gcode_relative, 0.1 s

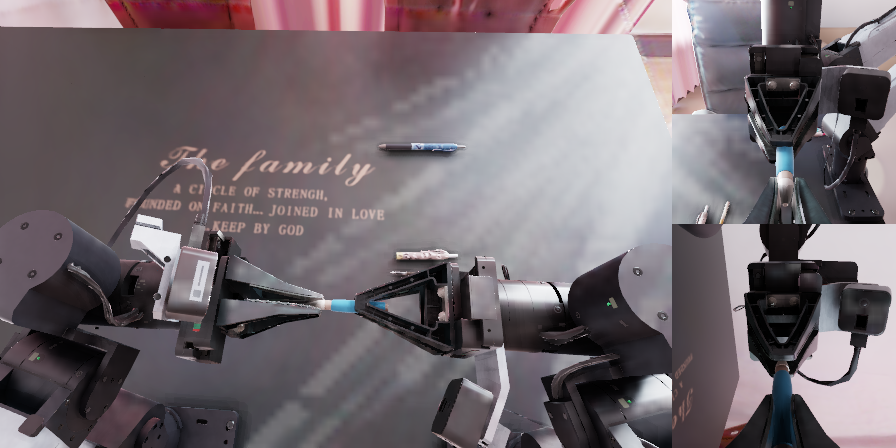R 131 -25 235, 0 100 0, -1 0 100, 9. L 130 31 237, 0 -100 0, -100 0 0, 9. Camera 59 -11 557, 41 6 -91, 7 -100 -3

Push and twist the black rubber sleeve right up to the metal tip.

T1 G91 G1 X-0.9 Y0.5 Z0.1 A-0.1 B-0.2 C0.1 S2.9
T2 G91 G1 X-0.5 Y-0.6 Z0.0 A0.0 B0.0 C-0.4 S0.0
